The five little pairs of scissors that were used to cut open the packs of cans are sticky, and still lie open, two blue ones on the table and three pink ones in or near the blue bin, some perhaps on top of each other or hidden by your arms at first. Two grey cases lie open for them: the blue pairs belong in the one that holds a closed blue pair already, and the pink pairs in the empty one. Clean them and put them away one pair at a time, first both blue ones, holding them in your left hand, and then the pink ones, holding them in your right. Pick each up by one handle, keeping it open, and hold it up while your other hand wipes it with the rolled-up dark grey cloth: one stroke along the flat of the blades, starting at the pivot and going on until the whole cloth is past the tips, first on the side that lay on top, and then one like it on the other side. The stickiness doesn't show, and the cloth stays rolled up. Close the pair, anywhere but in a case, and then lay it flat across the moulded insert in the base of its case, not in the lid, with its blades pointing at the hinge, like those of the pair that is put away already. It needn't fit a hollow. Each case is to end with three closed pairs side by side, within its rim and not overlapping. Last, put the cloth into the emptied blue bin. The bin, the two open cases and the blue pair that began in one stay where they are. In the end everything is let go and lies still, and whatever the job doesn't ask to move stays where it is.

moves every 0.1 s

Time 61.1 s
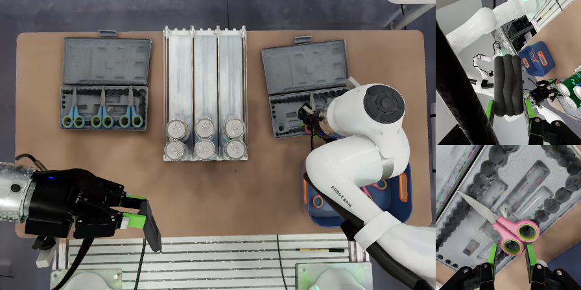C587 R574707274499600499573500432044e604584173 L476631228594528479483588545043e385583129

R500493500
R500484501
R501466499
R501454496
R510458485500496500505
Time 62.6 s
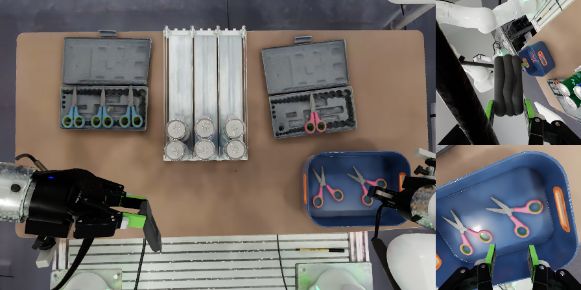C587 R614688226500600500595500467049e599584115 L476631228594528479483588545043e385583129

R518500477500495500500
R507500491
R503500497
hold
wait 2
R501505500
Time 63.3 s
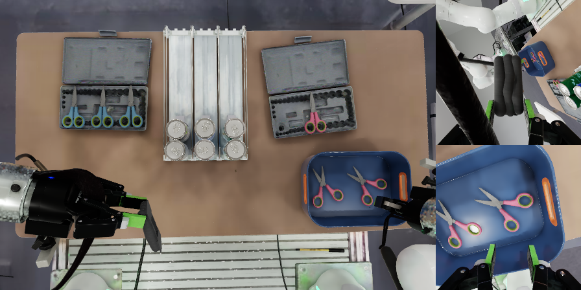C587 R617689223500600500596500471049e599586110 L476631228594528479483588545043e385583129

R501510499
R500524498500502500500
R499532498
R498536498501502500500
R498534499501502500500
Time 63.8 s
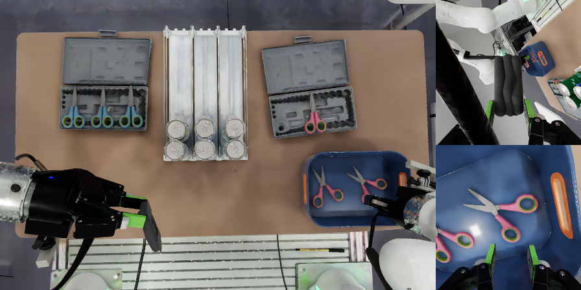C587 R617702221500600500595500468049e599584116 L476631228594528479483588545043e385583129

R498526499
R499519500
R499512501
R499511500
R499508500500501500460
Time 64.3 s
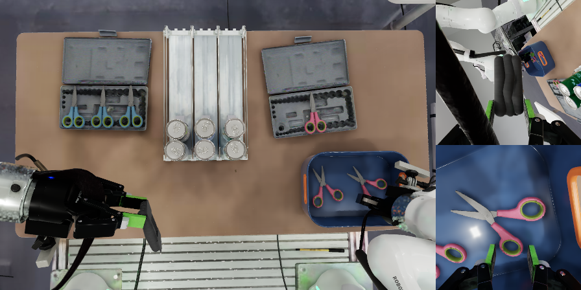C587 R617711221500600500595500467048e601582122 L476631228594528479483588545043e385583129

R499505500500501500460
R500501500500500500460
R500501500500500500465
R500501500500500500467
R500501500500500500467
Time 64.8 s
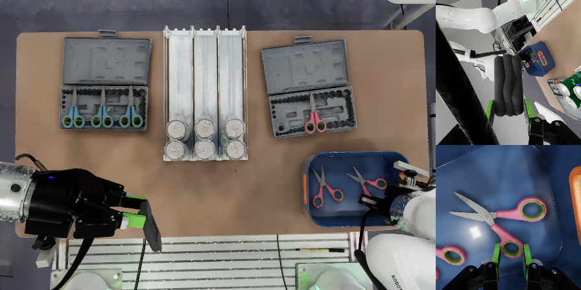C587 R617711221500600500594500467034e601582122 L476631228594528479483588545043e385583129

R500501500500500500467
hold
R499488500
R499476500
R482462502502495501490
R465460503505490503490
R450465504507487504490
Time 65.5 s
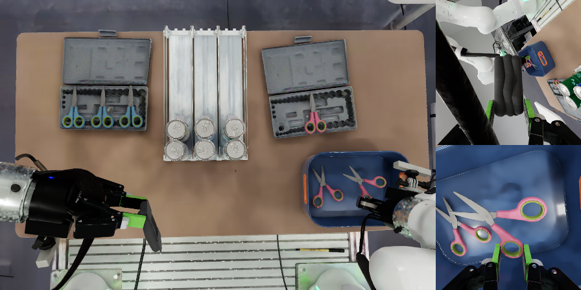C587 R607697223497600505597504477034e601586110 L476631228594528479483588545043e385583129

R449468504507485503490
R447470506507485503490
R445470507508485503490
R445473506509484503490
R444476506509484502490
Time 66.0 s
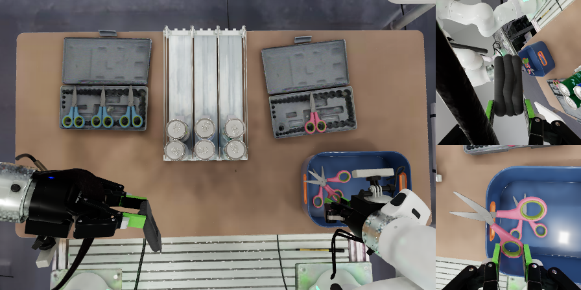C587 R578682225489598518599510509034e609591100 L476631228594528479483588545043e385583129

R444479506509485501490
R443481508510485501490
R442483508510484501490 L506501502
R442483508510484500490 L512503504
R441482508510484499490 L527509512
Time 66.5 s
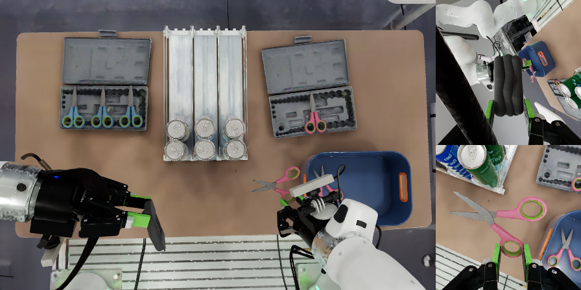C587 R546672228480593532591506540034e614589105 L479632229594528479483588545043e386583131

R441482509511485499490 L538513517
R445484509511486499490 L538514517
R449484508511487498490 L530511515
R464488505507491499490 L517506511
R477492504504495499490 L513504507
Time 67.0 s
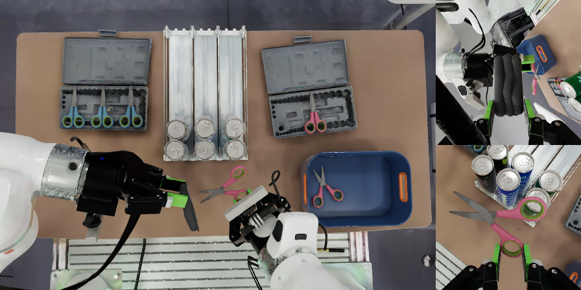C587 R521666231473587542580496560034e610585113 L493637236594528479483588545043e394581142

R493496503502498499490 L507502504
R498497501 L503501502
R502498500 L501500502
R502498500
R501498499
R501498499
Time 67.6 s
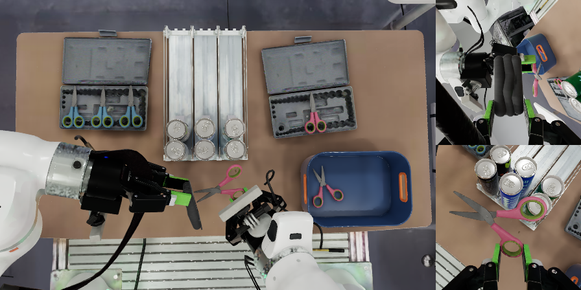C587 R519665231473586542579495561034e609584114 L494638236594528479483588545043e395581142

R501498499
hold
hold
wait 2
L507504502500499503490
L514507503500498506490
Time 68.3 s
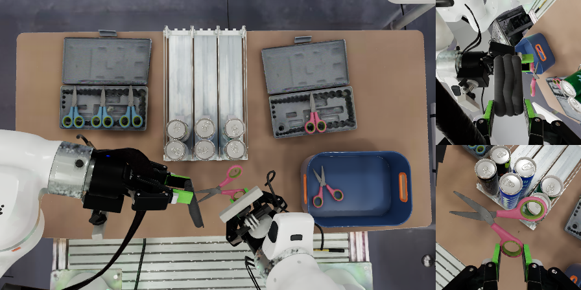C587 R520665231473586543579495561034e609584114 L496639237593530480481588544043e396581144

L522511507500497507490
L523512510499497506490
L518513511499499503490
L514511510
L506509507
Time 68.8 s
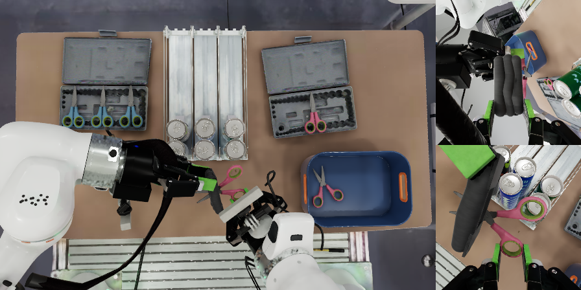C587 R520665231473586543579495561034e609584114 L505645242591537483474586543043e402581149

L501507504
L499503501
L498502502
L496502501
L494501500
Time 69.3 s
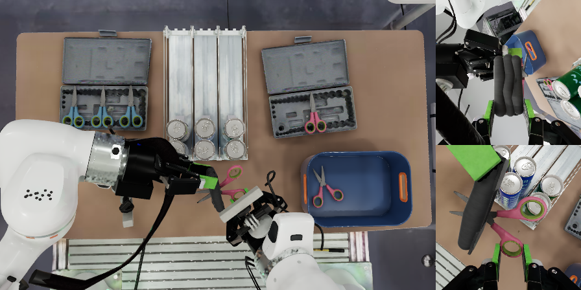C587 R520665231473586542579495561034e609584114 L505646243592536482474587543043e403581150

L491501498
L488501497
L488502496
L489502496
L489503496
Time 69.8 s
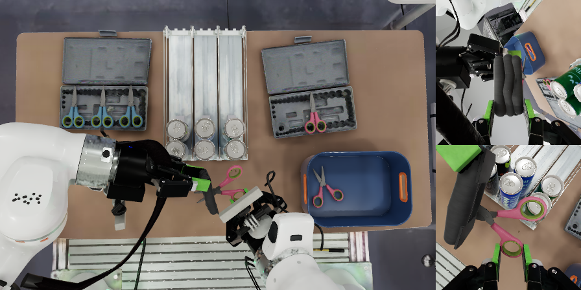C587 R520665231473586542579495561034e609584114 L502646241592536482475587543043e401581148

L487502496
L486502496
L486502496
L486503495
L485502494
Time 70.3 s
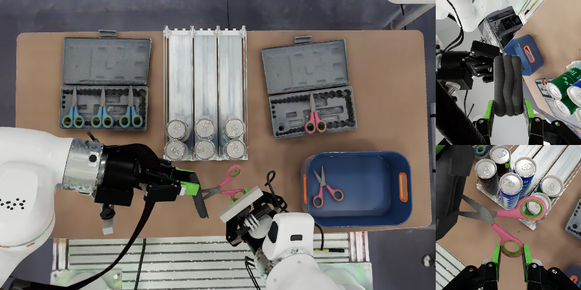C587 R520665231473586543579495561034e609584114 L496645240592536483474587543043e398580145

L482501494
L481500493
L479498492
L479497492
L479499494
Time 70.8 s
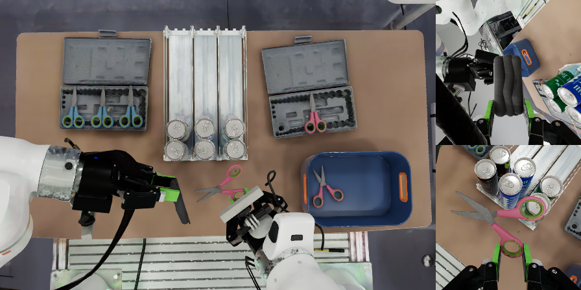C587 R520664231473586543579495561034e609584114 L486645237592536483474586543043e394581141

L480502495
L485514503502500501490
L489524510504501501490
L503529519504501501490
L515526524504501501490
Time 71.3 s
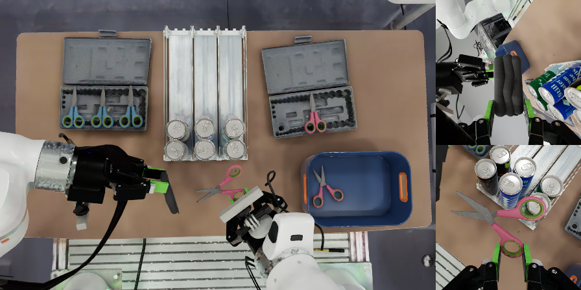C587 R520665231473586543579495561034e609584114 L482655242591538484473584548043e396581145

L527517521
L531512514
L532503508
L531499506
L526494502
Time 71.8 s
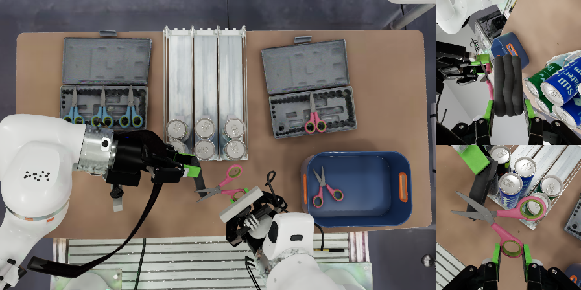C587 R520665231473586543579495561034e609584114 L498658248591539484473583549043e405581155

L520492498
L510491497
L505493497
L501496497
L501496496
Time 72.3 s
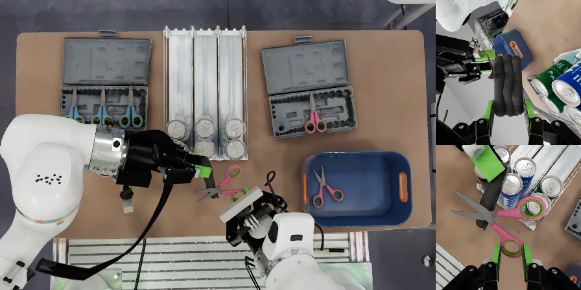C587 R520665231473586543579495561034e609584114 L502656248591539485473583549043e406581155

L498496495
L496496494
L494496492
R501501501 L492496491
R501501501 L491496491
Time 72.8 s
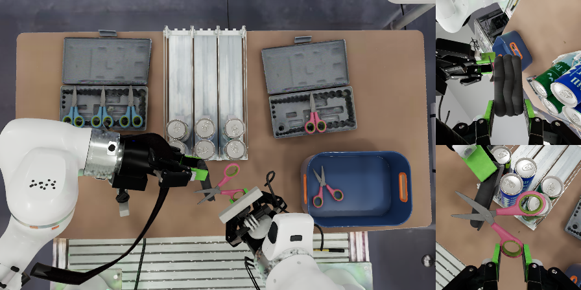C587 R519664231473586543579495561034e609584114 L500656246591540485472583549043e404581153

L492496492
L492497492
L491497491
L489496490
L489496490
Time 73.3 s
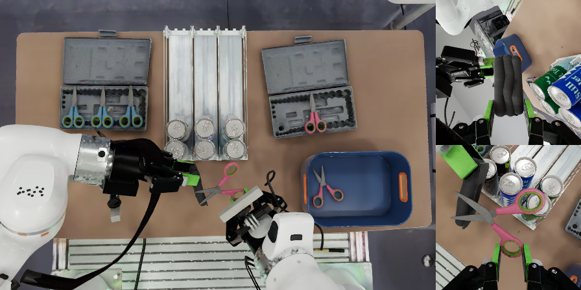C587 R520665231473586542579495561034e609584114 L496656243591539485472583549043e401581149

L488497490
L487498490
L485497490
L483497490
L480498491
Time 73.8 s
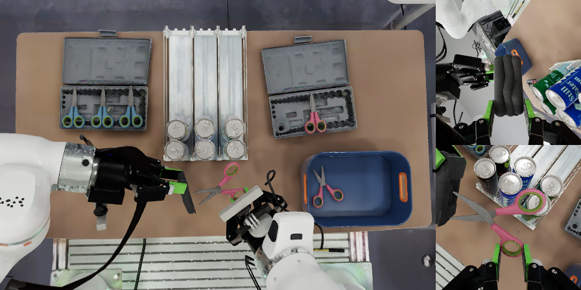C587 R520665231473586542579495561034e609584114 L489655239591539485473583549043e398580146

L478498492
L479495511498500500490
L481493530496500500490
L502488554495501499490
L523482565495501499490
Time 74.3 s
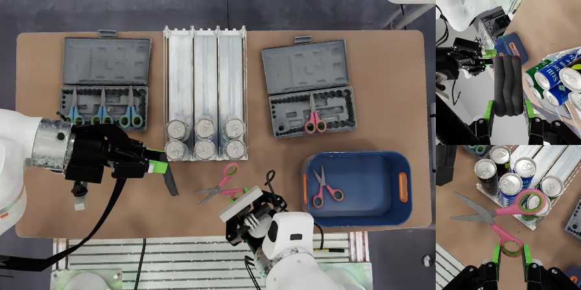C587 R520665231473586543579495561034e609584114 L483650254592537484474586544043e401581153

L547478555
L554477538
L553481515
L549488505
L534501491
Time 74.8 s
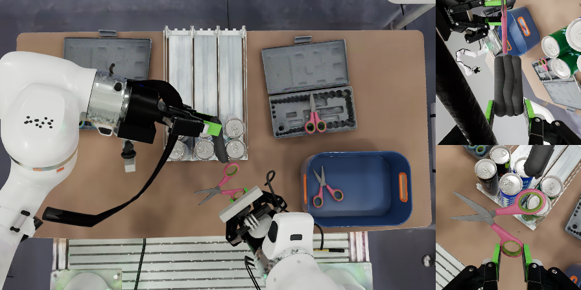C587 R520665231473586543579495561034e609584114 L509642268591536482474586543043e415586168

L522509484
L514514480
L516513480
L511509486
L503505492
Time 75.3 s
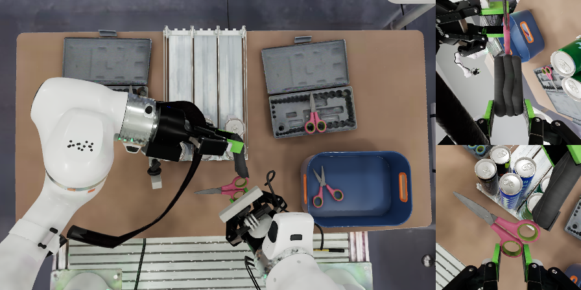C587 R520665231473586543579495561034e609584114 L518649260591536482474586543043e417585166

L498500497
L499499498
hold
hold
L494496500
L488493502
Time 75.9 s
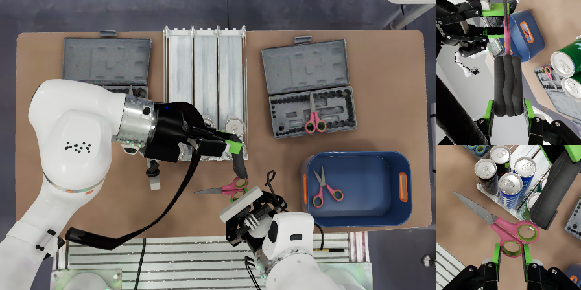C587 R520665231473586542579495561034e609584114 L516648260592536483474586543043e415585165

R510502504496506502490 L476486504503501500490
R519503508492513504490 L468483504505502499490
R535506516485524505490 L471482498519507497490
R543507521481532506490 L478486492532512495490
R543512527480534504490 L485488488538515494490
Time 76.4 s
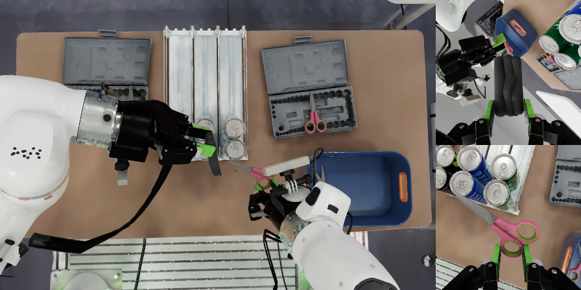C587 R536668239481593530597512522034e606583119 L504639259591538484486565575043e409583159

R537516530482534504490 L485489488542516494490
R528525534484533502490 L484488488543517494490
R524529539485532500490 L485488487542517494490
R517536544486532498490 L485489487542517495490
R514538547487531497490 L485490488542517495490
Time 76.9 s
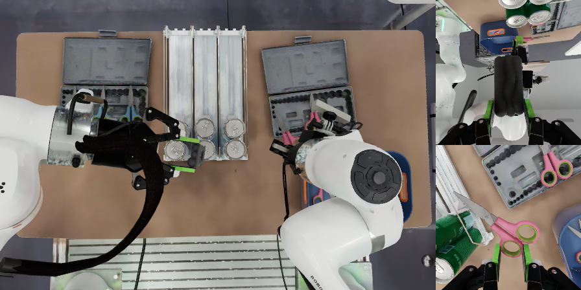C587 R551684259494599510589510456034e598580146 L497632253590542487519488597043e401581149

R511539543489528496490 L485488487542518495490
R510538540490526496490 L485489488542519495490
R505529523495515498490 L485489489542519496490
R500522508499504499490 L485489488542519496490
R498509498 L485489488540519497490
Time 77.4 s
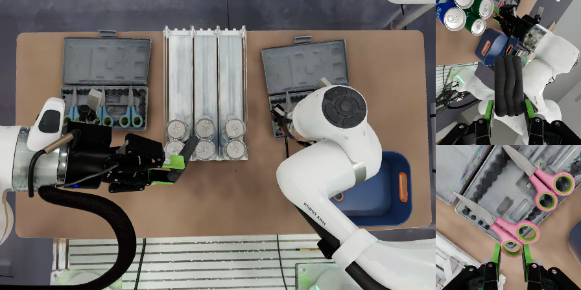C587 R554700271500600500572500431034e601584173 L490625246588546491545423545043e394581139

R498502498 L486490489537518497490
L490493493526512498490
L494496495515507499490
L498500498507504500490
hold
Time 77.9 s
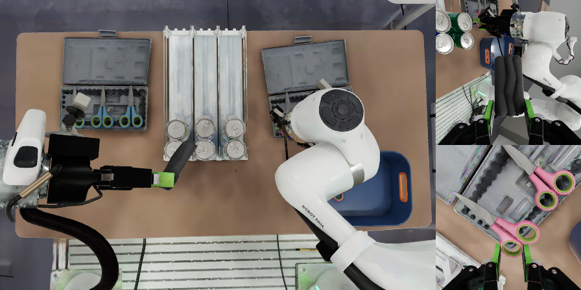C587 R554700271500600501572500431034e600584173 L487622243587548492549413508043e389581135

hold
hold
hold
R500502500
R500504500
R500510500
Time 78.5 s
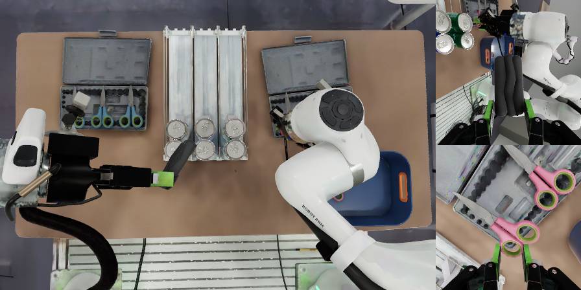C587 R554701271500600500572500431034e600584173 L486622243587548492549413508043e389581135

R500514501
R500516502
R501514502
R500509501500500501514
R500506501500500501510
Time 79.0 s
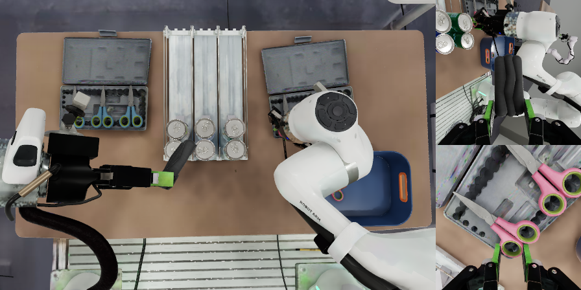C587 R554707271499600500572500431037e601586176 L486622243587548492549413508043e389581135

R500502501500500500510
R500502501
hold
hold
hold
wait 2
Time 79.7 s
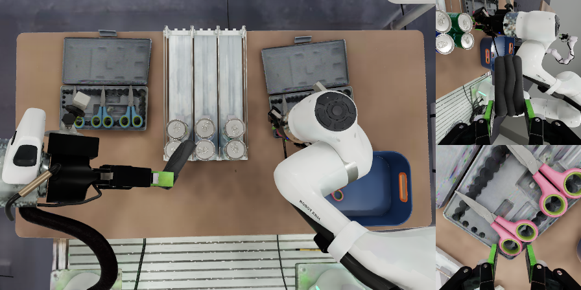C587 R554707271500600500572500431044e601586176 L486622243587548492549413508043e389581135

hold
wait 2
R500493500
R500485500
R500467498
R500454496500499500500
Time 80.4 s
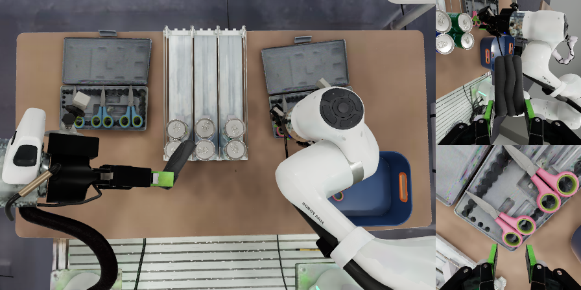C587 R554698272500600501572501431044e600584172 L486622243587548492549413508043e389581135

R506457489500489500505
R512469483499480500505
R521487475499470501500
R527494469500460501500
R529499464500457501500
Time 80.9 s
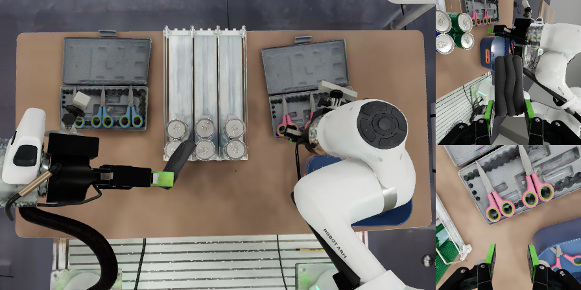C587 R563687261500600500598500478049e600580155 L486622243587548492549413508043e389581135

R528500465500457500500
R516500479500474501500
R517500478500474501500
R523500472500460500500
R532500462500456500500
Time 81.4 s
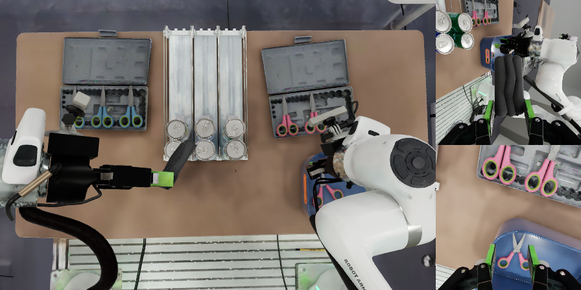C587 R576687248501600500589499546049e601579139 L486622243587548492549413508043e389581135

R529499463501456501500
R527500465500456501500
R529501465500456500500
R529501465500457500500
R528502466500457501500
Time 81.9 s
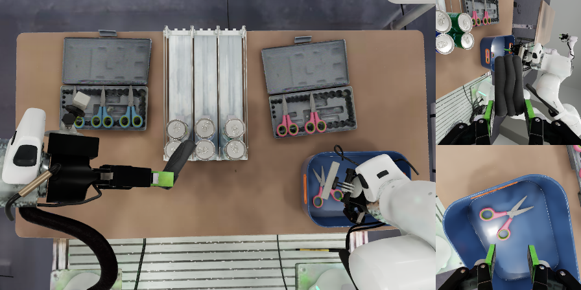C587 R592687231501600500524500597049e607582119 L486622243587548492549413508043e389581135

R520515476500470501500
R512528485500484500500
R503531495500493499500
R500524499
R500509501
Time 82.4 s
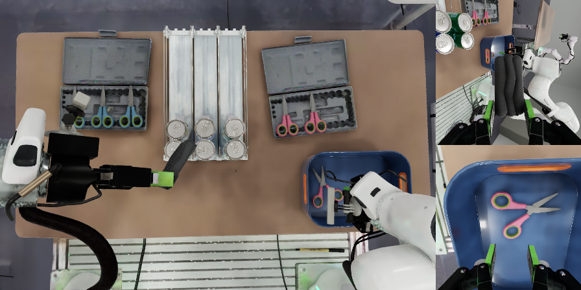C587 R596698225501600500501500600049e611583116 L486622243587548492549413508043e389581135

R500503500
hold
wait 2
R500506499
R501513499
R501522501
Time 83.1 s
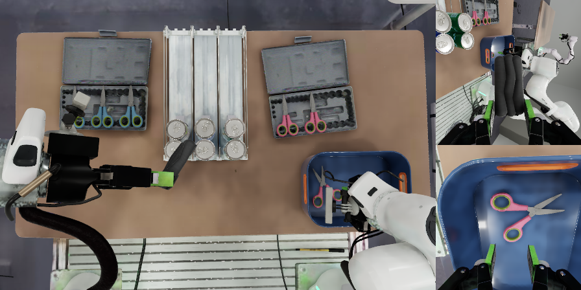C587 R596702225500600500502500600049e611583119 L486622243587548492549413508043e389581135

R501526502
R501521502
R501515501
R501509500
R500509500
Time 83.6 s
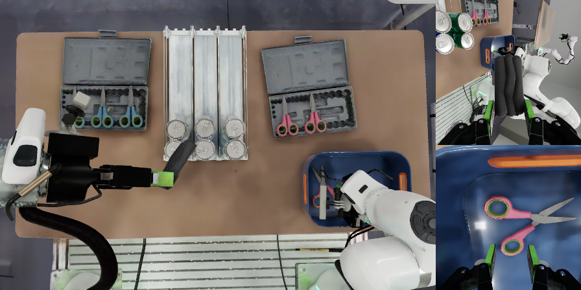C587 R597710226500600500502500600049e610581126 L486622243587548492549413508043e389581135

R500506500500499500460
R500504501500499500460
R501502500500500500460
R501502500500500500465
R500502500500500500467
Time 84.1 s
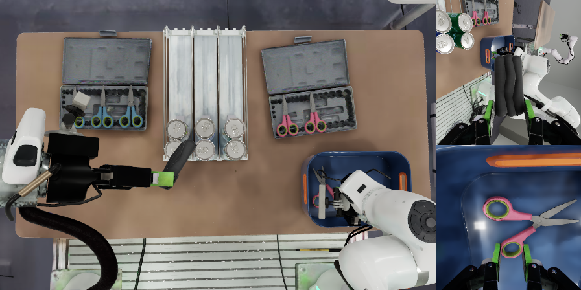C587 R597711226500600500501500600034e610581126 L486622243587548492549413508043e389581135

R500502500500500500467
R500502500500500500467
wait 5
R500495500
R500488500
R500469500
R500455500
R496449500500499501490
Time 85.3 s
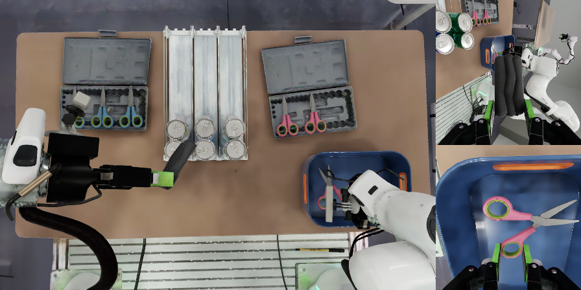C587 R596698226500600501501499600034e612583118 L486622243587548492549413508043e389581135

R493453500499498502490
R478463502499494505490
R466469505500491508490
R450479507501489511490
R444484507501487513490
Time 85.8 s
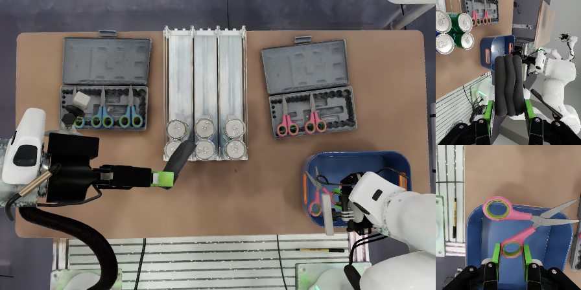C587 R579681228487599500486498599034e616584115 L486622243587548492549413508043e389581135

R438487509502486514490
R439486511503486514490
R439486510504486514490 L503503496
R439486509504486514490 L506506493
R439486510505486514490 L515517484
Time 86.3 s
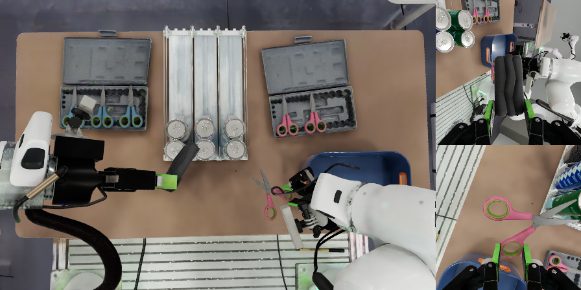C587 R546673231462593499462485591034e620581126 L488625241587549491549413508043e389581135

R438485510506486514490 L522524476
R441486510506487513490 L522527475
R444487509506488513490 L517522480
R461491508505492510490 L510514488
R475494505503496506490 L507509491
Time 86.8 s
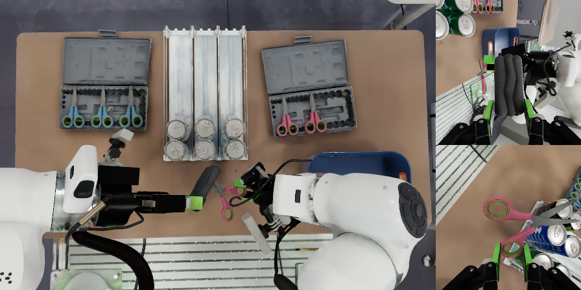C587 R520668235444583498449468580034e617579138 L498636232587549492549413508043e388582132

R491496501502498502490 L503503496
R496497500
hold
hold
hold
hold
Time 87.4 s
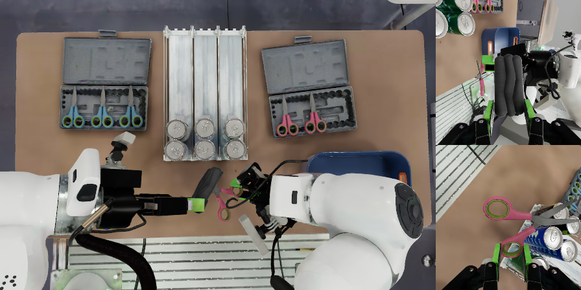C587 R518667235443582498449466579034e616579139 L498636231587548492549413508043e388582131

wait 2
L504508497505503502490
L510516493509506505490
L512523488509505504490
L511523486508504502490
L506521487504502500490
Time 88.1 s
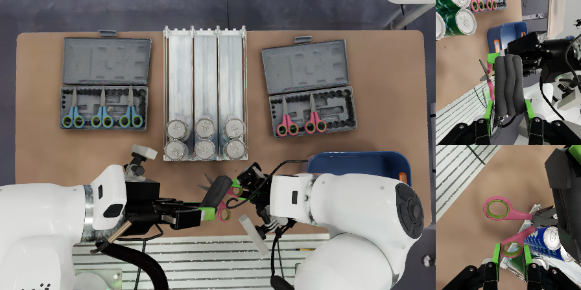C587 R518667235443582499449466579034e616579139 L503645226584554492553416492043e389582132

L505516490
L502510497
L499508499
L499504501
L499503501
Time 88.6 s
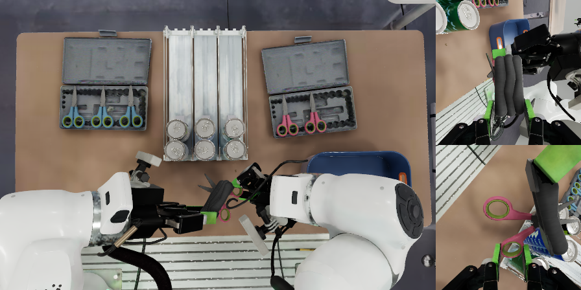C587 R518667235443582498449466579034e616579139 L503649224584553492553416491043e389582131

L498502503
L496501506
L495500508
L494500509
L494500509
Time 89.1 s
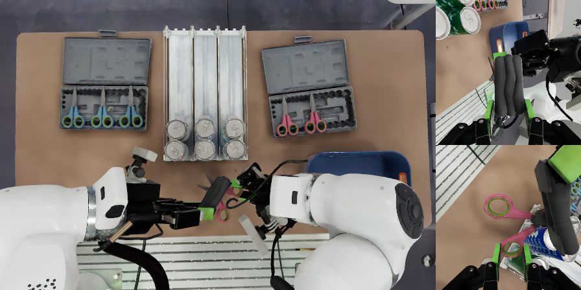C587 R518667235443582498449466579034e616579139 L502648226584553492552415492043e389582132

L494500509
L494500509
L494499509
L493499510
L493499511
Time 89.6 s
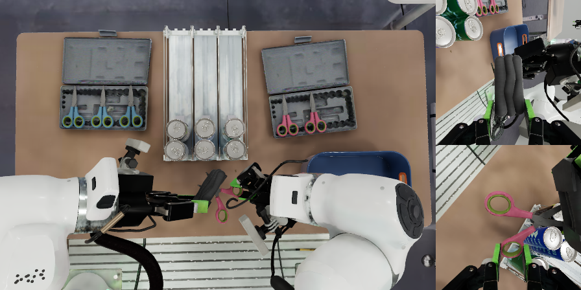C587 R518667235443582499449466579034e616579139 L499647230585553492552415491043e390582133

L492499512
L492498512
L491496513
L490494513
L488492514
